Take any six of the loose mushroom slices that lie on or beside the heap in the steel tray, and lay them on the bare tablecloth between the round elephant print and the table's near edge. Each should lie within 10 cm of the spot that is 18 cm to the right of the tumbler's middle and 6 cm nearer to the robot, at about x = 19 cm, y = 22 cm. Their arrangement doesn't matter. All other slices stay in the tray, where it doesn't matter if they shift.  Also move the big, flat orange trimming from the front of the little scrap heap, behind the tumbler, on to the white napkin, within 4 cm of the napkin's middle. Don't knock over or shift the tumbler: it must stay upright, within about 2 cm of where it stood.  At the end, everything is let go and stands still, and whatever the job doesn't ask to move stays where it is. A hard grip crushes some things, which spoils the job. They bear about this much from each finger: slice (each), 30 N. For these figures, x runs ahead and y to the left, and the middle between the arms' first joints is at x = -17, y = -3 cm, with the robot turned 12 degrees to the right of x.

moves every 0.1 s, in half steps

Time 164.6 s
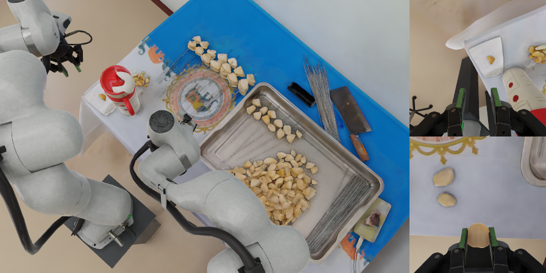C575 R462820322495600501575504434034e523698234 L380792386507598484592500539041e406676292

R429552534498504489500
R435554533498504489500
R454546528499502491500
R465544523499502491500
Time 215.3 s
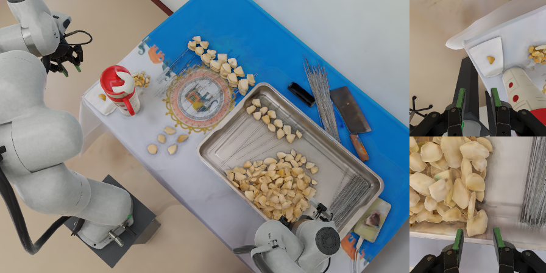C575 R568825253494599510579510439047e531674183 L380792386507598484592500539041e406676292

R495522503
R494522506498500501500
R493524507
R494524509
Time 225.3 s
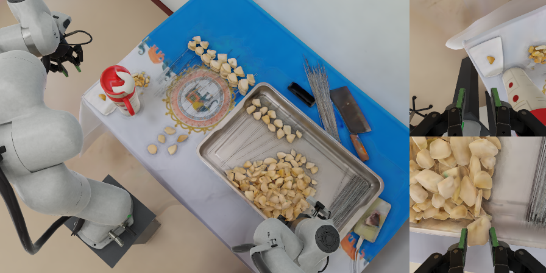C575 R565824254492599510579512440035e530674183 L380792386507598484592500539041e406676292

R507494493
R507494496
R504496499
hold
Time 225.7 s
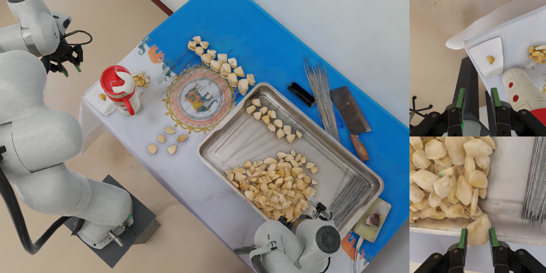C575 R566823253493599509579511439035e529674181 L380792386507598484592500539041e406676292

hold
hold
hold
R482482512
R465462523499502498500
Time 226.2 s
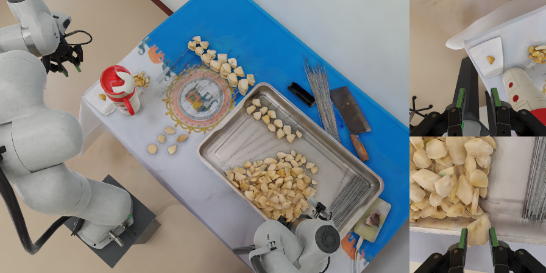C575 R566823253493599508579511439035e529674181 L380792386507598484592500539041e406676292

R445458536
R431458548
R421472554499500498500
R416484557
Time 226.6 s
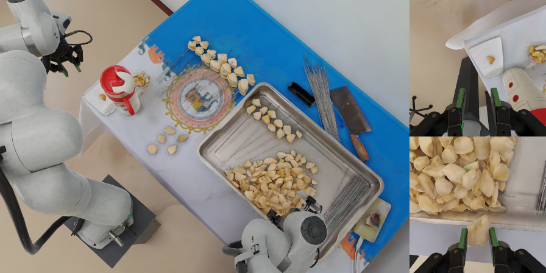C575 R558818258495600508578508438035e523674176 L380792386507598484592500539041e406676292

R412494560498502501500
R412498562
R410502563498502501500
R408506567
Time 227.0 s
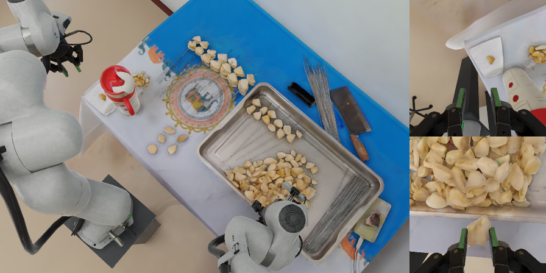C575 R545816265497600507578506437035e521675177 L380792386507598484592500539041e406676292

R406510568
R406510568498502504500
R404512569
R404512569498502504500
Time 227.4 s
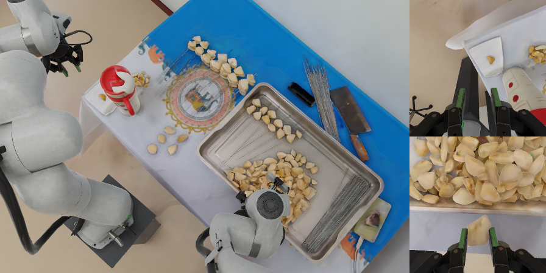C575 R533816272499600506577505437035e521675182 L380792386507598484592500539041e406676292

R403512571
R400512570496500505500
R398512571496502505500
R397512569495502508500
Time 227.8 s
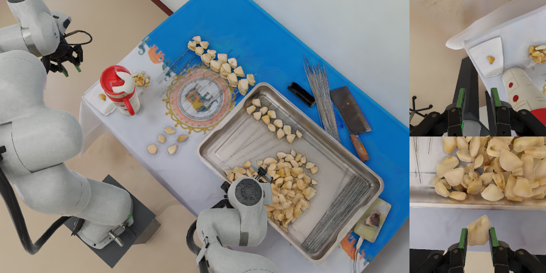C575 R521816280501600506577503436035e523675189 L380792386507598484592500539041e406676292

R396512568495502508500
R396512568495502508500
R395514566494502506500
R394514564494502506500
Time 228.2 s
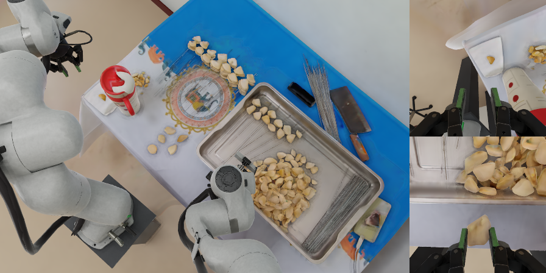C575 R511816287501600505576502435035e525676195 L380792386507598484592500539041e406676292

R394514564494502506500
R394516564494502506500
R394516564494502506500
R394518564493502507500
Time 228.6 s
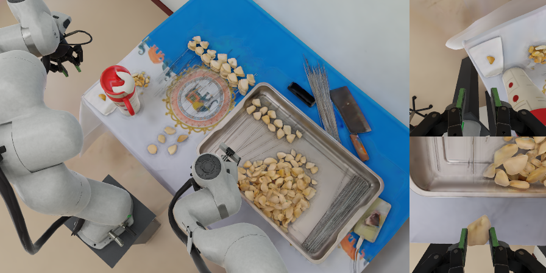C575 R497816295502600505576502435035e528679205 L380792386507598484592500539041e406676292

R394520564492502505500
R397522565492502505500
R397526565493502504500
R398530564493502504500
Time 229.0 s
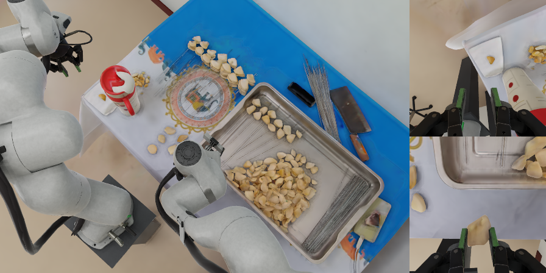C575 R484816303502600503575501434035e528683215 L380792386507598484592500539041e406676292

R400536563493502504500
R402542562492502503500
R403552561492502503500
R403560561492500503500
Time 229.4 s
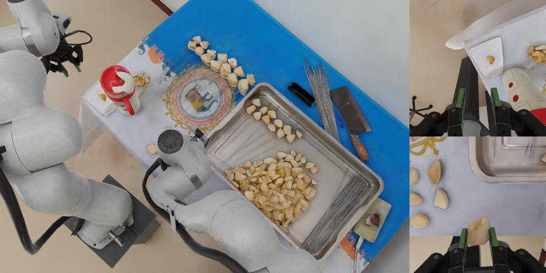C575 R474817309501600503574501433035e526688223 L380792386507598484592500539041e406676292

R406570557495500503500
R414574551495500503500
R431566540
R444566534
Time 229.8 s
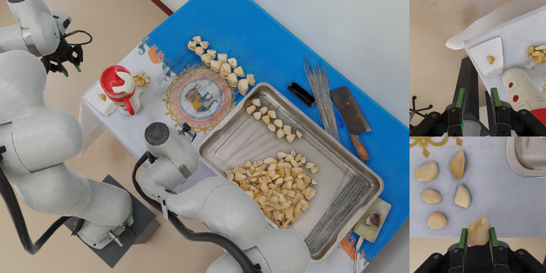C575 R463823316500600502574501433035e523696232 L380792386507598484592500539041e406676292

R452562529
R459558525
R462556518
R468550514
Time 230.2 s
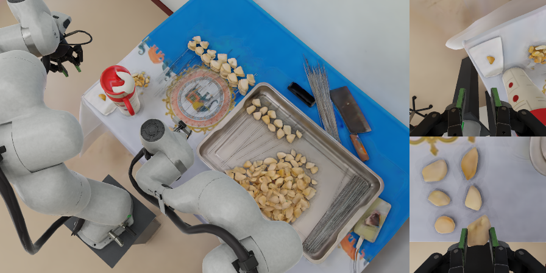C575 R459827319500600502574501433035e521701237 L380792386507598484592500539041e406676292

R473548510
R478546507
R479548504
R481548503
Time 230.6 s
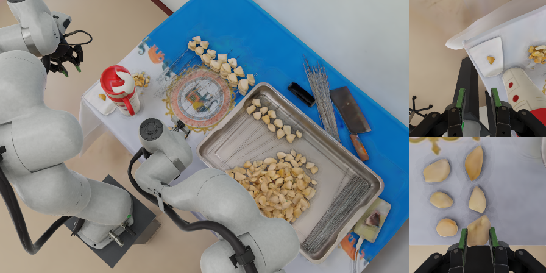C575 R458830320500600501574501433035e520704239 L380792386507598484592500539041e406676292

R481550503
R481546503
R482540502
R482536502
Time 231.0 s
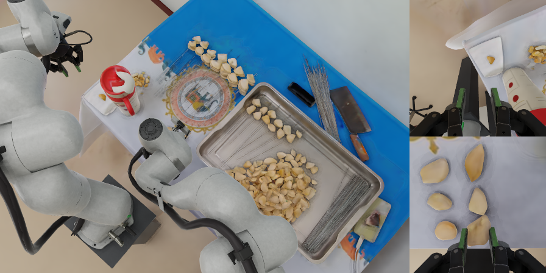C575 R457832320500600501574500433035e519705240 L380792386507598484592500539041e406676292

R482532502
R482530502
R481530500
R483528499
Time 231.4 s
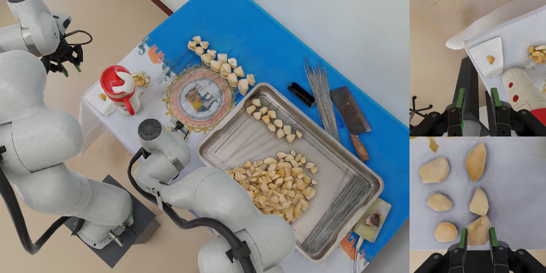C575 R457834320501600501574500433035e518706240 L380792386507598484592500539041e406676292

R486522500
R491514504
R493512504
R496510505
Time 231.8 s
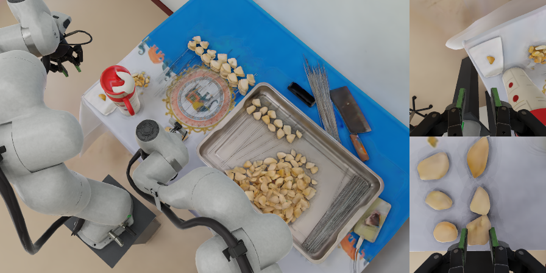C575 R456835320501600500575499433035e517707241 L380792386507598484592500539041e406676292

R496508505
R496508505
R496506505
R496506505499500503509
R498506504499500503509
R498476504499500503508
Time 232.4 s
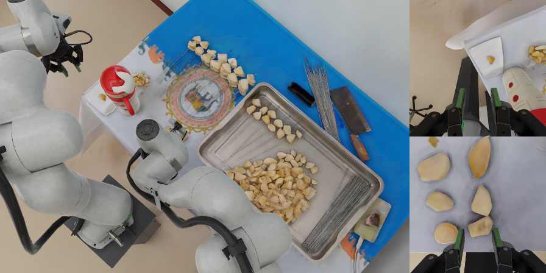C575 R455836320501600500574499433044e517707241 L380792386507598484592500539041e406676292

R498444501
R508414495
R520394482
R543390467
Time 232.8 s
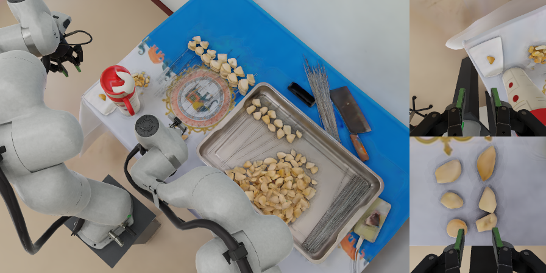C575 R455828324500600502574502432044e517705239 L380792386507598484592500539041e406676292

R563394454
R581406440494498499500
R589416432493496497500
R591422427493496497500
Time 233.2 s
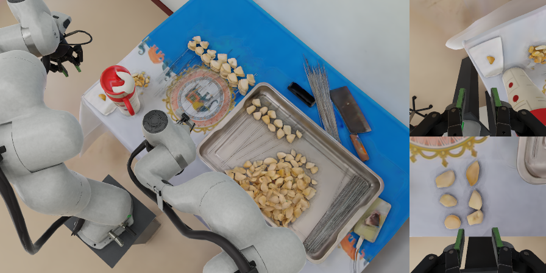C575 R461817323499600502573502432044e521697233 L380792386507598484592500539041e406676292

R590422425493496497500
R588422426496496498500
R588422426
R588424426
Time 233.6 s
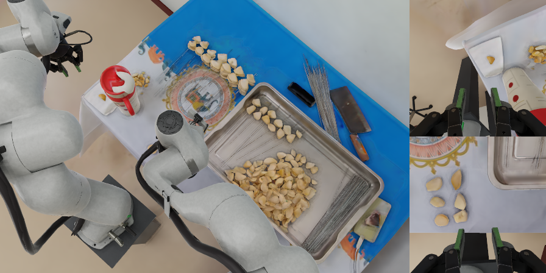C575 R472808319499600502574502432044e525689224 L380792386507598484592500539041e406676292

R588424423495498496500
R568446432495498496500
R546466442495496496500
R527484449496496498500
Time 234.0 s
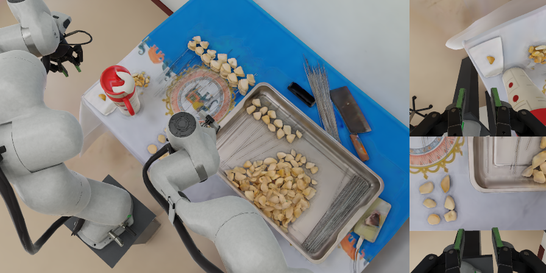C575 R481799315500600502573502432044e526683215 L380792386507598484592500539041e406676292

R514494455494496499500
R513496461494496499500
R513496465
R514494470
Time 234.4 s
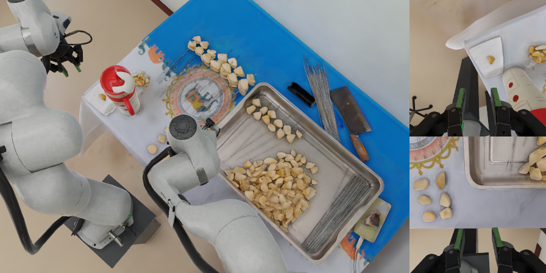C575 R481799312500600501574501433044e526683213 L380792386507598484592500539041e406676292

R512492478
R506494487
R501496494
hold
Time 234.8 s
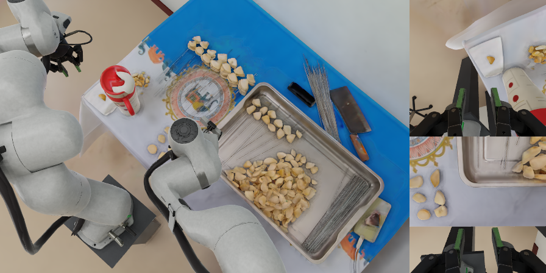C575 R483798309501600500575500434044e526681210 L380792386507598484592500539041e406676292

R498502504
R499502506
R499502506
R499502506
R496502505
R496502505
R496502505
R496502505
R496502505
R496502505
R497500507
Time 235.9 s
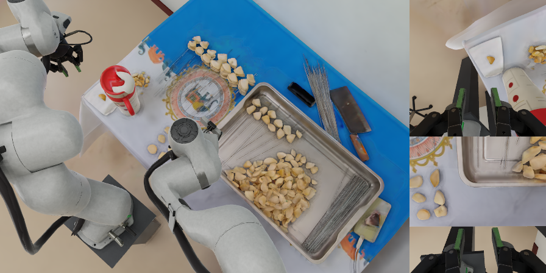C575 R483798309501600500575499434044e526681210 L380792386507598484592500539041e406676292

R498500504
hold
hold
hold
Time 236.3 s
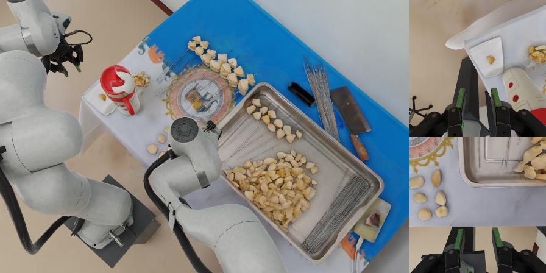C575 R483798309500600500575500433044e526681211 L380792386507598484592500539041e406676292

hold
hold
hold
hold
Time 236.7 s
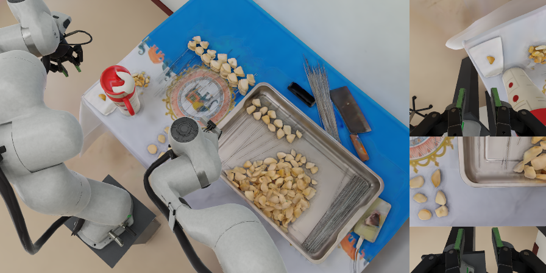C575 R483798309500600500575500433044e526681211 L380792386507598484592500539041e406676292

hold
hold
hold
hold
